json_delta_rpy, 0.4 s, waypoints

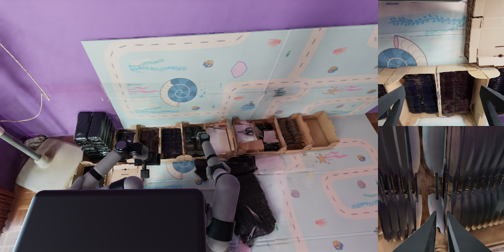R 569 -128 43, 23 2 -97, 97 8 23, 12. L 309 177 278, 1 0 -100, 0 100 0, 89. Camera -112 -42 1355, 52 0 -85, -2 -100 -1

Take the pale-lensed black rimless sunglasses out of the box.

{"right": {"position": {"x": -5.1, "y": 2.0, "z": -1.1}, "rotation": {"roll": 0.1, "pitch": -0.6, "yaw": 0.0}, "grip": 0.14}}
